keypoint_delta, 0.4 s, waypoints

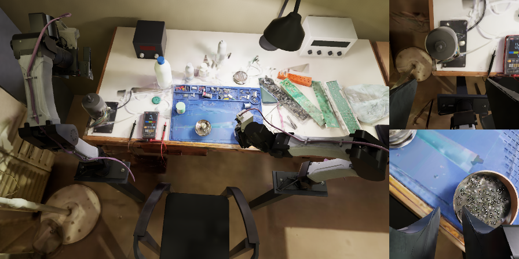R 206 927 402, -44 64 63, 81 -1 58, 28. L -420 678 536, 1 88 48, 100 1 -4, 87. Camera 984, 1 91 42, 100 -1 0

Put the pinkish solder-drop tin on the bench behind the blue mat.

R495511510506501503499502497
